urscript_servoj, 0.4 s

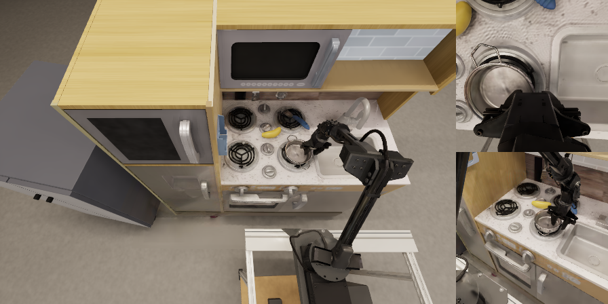R joints -11 33 8 7 49 -15, 350 -57 49, 0 7 -100, -2 -100 -7, 26. Camera 6 250 767, 44 -1 -90, -3 -100 0
servoj([-0.1904, 0.5724, 0.1375, 0.1236, 0.8539, -0.2654])
rq_move(126)

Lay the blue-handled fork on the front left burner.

servoj([-0.1996, 0.5165, 0.1308, 0.1397, 0.8984, -0.3296])
rq_move(53)
